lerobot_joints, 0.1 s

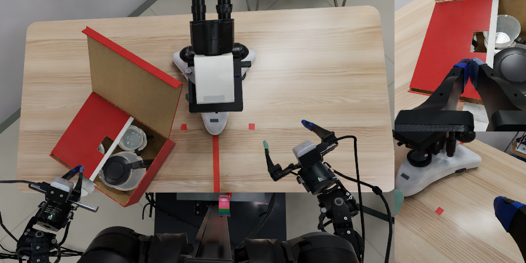R joints -41 32 12 114 17 22 6, 240 -167 202, 81 43 -39, 51 -85 11, 100. L joints 65 -39 -41 96 -17 -30 -25, 151 347 203, 84 -20 -50, -37 -89 -26, 0. Camera 143 -4 926, 14 7 -99, 1 -100 -7
{"right_j1.pos": -41.4, "right_j2.pos": 32.1, "right_j3.pos": 11.7, "right_j4.pos": 113.9, "right_j5.pos": 17.3, "right_j6.pos": 21.8, "right_j7.pos": 6.5, "right_grip.pos": 100, "left_j1.pos": 64.5, "left_j2.pos": -38.9, "left_j3.pos": -40.8, "left_j4.pos": 96.4, "left_j5.pos": -17.5, "left_j6.pos": -29.8, "left_j7.pos": -25.3, "left_grip.pos": 0}

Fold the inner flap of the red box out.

{"right_j1.pos": -41.4, "right_j2.pos": 32.1, "right_j3.pos": 11.7, "right_j4.pos": 113.9, "right_j5.pos": 17.3, "right_j6.pos": 21.8, "right_j7.pos": 6.5, "right_grip.pos": 100, "left_j1.pos": 63.4, "left_j2.pos": -39.5, "left_j3.pos": -37.7, "left_j4.pos": 85.9, "left_j5.pos": -13.5, "left_j6.pos": -31.8, "left_j7.pos": -35.7, "left_grip.pos": 0}
